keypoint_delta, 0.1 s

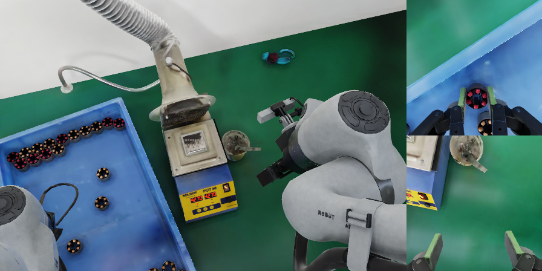R 176 720 337, -11 97 20, 86 -1 51, 90. L -372 861 193, -18 98 2, 9 0 100, 34. Camera 893, 0 86 51, 100 0 0

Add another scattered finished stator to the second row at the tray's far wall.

R500500500496500498504500502 L504463522499501466504501533
